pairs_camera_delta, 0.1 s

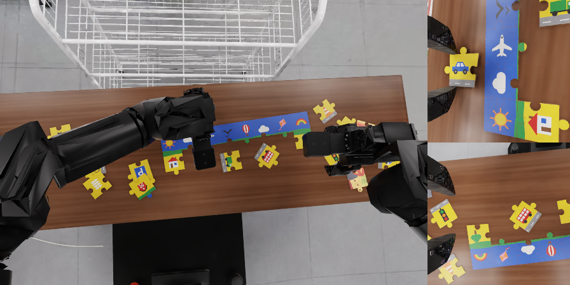R 282 27 822, -10 14 99, -3 -99 14, 61. L -63 -90 887, -14 -12 98, -98 17 -12, 52. Camera 929, 9 -12 -99

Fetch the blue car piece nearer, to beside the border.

R: position x=+0 y=+0 z=+0 rotation rx=+0.0 ry=+0.0 rz=+0.1 grip=-1 | L: position x=-1 y=+2 z=+4 rotation rx=-0.2 ry=-0.1 rz=+0.2 grip=-11
